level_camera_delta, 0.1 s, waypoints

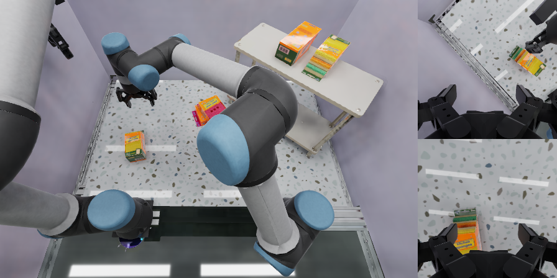R -280 669 528, -2 100 0, 99 2 10, 85. L -476 435 567, 1 100 1, 75 0 -66, 85. Camera 852, 0 88 48, 100 0 0

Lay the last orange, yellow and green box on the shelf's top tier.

R455558413500490498501 L500500500
